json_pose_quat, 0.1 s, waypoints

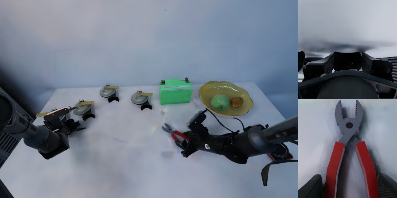R 293 -101 15, 51 48 -71, 69 -72 0, 47. L 382 424 17, 72 41 -55, -49 87 0, 53. Camera 12 24 548, 70 1 -72, -2 -100 -4
{"right": {"position": [0.293, -0.101, 0.015], "rotation": [0.140, -0.858, -0.346, -0.354], "gripper": 0.047}, "left": {"position": [0.382, 0.424, 0.017], "rotation": [0.457, -0.224, 0.852, 0.123], "gripper": 0.053}}

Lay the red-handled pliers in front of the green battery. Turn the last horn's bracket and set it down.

{"right": {"position": [0.296, -0.105, 0.044], "rotation": [0.142, -0.858, -0.340, -0.357], "gripper": 0.044}, "left": {"position": [0.377, 0.414, 0.054], "rotation": [0.457, -0.225, 0.851, 0.124], "gripper": 0.012}}
